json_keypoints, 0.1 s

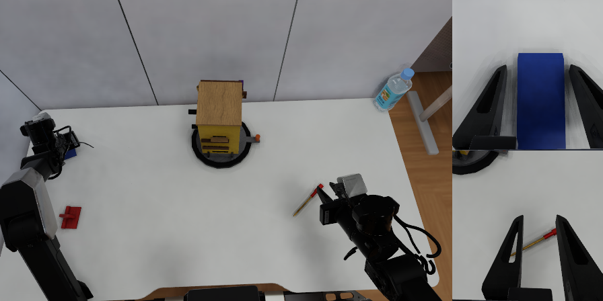R 286 -258 179, 82 20 -54, 23 -97 -1, 31. L 543 493 12, 66 26 -71, 37 -93 0, 59. Camera 72 -12 879, 42 -1 -91, -5 -100 -1
{"right": {"points": [187.6, -282.8, 243.6, 279.8, -233.8, 179.3, 291.7, -283.1, 178.8]}, "left": {"points": [463.6, 461.4, 96.5, 557.3, 456.6, 11.9, 527.8, 529.6, 11.7]}}

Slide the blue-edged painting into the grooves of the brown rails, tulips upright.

{"right": {"points": [187.5, -282.8, 243.5, 279.6, -233.1, 179.2, 291.8, -283.8, 178.7]}, "left": {"points": [463.5, 460.5, 94.6, 548.9, 474.1, 9.2, 534.5, 509.9, 9.2]}}
